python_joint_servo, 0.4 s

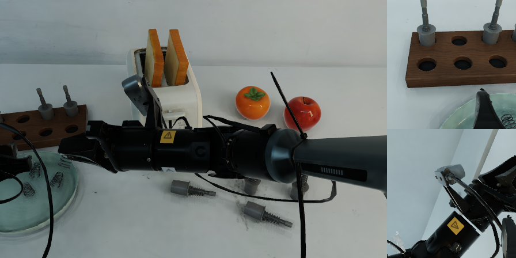R joints 42 122 -83 -61 -43 108, 337 189 175, 17 97 -17, 39 -22 -89, 15. L joints 9 94 -29 1 -37 -4, 404 348 98, 90 11 -42, 13 -99 0, 35. Camera 19 29 507, 73 -2 -68, -1 -100 2
right.servo_j([0.728, 2.129, -1.442, -1.056, -0.747, 1.887])
right.gripper.move(0.015)
left.servo_j([0.149, 1.645, -0.513, 0.023, -0.647, -0.068])
left.gripper.move(0.035)

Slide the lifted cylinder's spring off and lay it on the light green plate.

right.gripper.move(0.010)
left.servo_j([0.034, 1.348, -0.368, -0.006, -0.499, -0.036])
